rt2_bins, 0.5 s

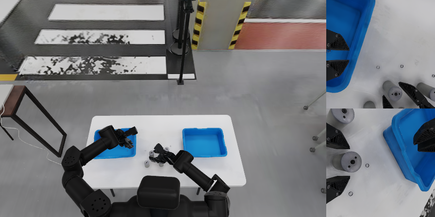R 459 50 36, 40 59 -70, 83 -56 0, 51. L 510 206 102, 12 -32 -94, -94 -34 0, 19. Camera -91 -1 1458, 56 -2 -83, -1 -100 1

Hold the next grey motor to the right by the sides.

0 129 128 125 127 129 128 189 127 79 122 129 128 81 207
